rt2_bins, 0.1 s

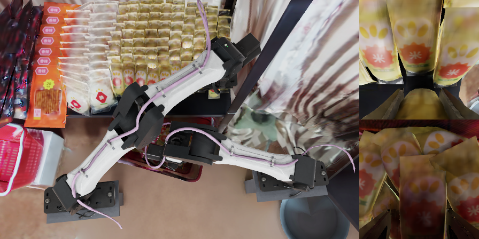R 170 20 -291, 33 -5 -94, -34 -94 -6, 52. L 312 -119 50, 21 -1 -98, -3 -100 1, 34. Camera -25 25 840, 27 -3 -96, -10 -100 0

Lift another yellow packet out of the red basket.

0 128 128 128 128 128 128 122 128 128 128 128 128 128 161
